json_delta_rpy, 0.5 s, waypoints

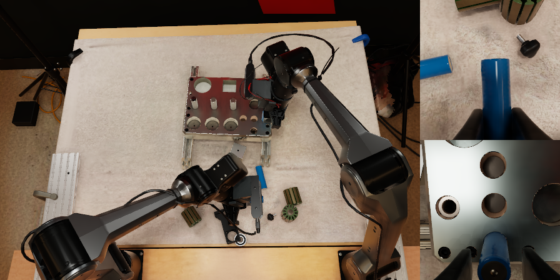R 386 -88 96, -1 19 -98, 100 -7 -3, 33. L 160 -20 67, 0 -47 -89, -100 -1 0, 18. Camera -40 9 987, 37 6 -93, 0 -100 -7

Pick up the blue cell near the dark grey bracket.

{"right": {"position": {"x": -0.5, "y": 1.5, "z": 35.2}, "rotation": {"roll": 4.2, "pitch": -0.1, "yaw": 1.6}, "grip": 0.36}, "left": {"position": {"x": 48.1, "y": 25.8, "z": 45.3}, "rotation": {"roll": -16.5, "pitch": -1.0, "yaw": 5.0}, "grip": 0.00}}
